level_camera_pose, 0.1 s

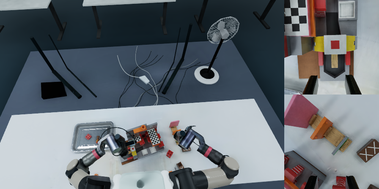R 269 1258 459, -3 94 34, 76 24 -60, 40. L -148 1290 390, 25 96 11, 33 2 -94, 40. Camera 1426, -1 82 57, 100 2 0
R567815365497594534576524440040 L463823347525596511533502406040

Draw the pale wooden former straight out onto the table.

R567815365497594534576524440039 L464832346524597509533501406039
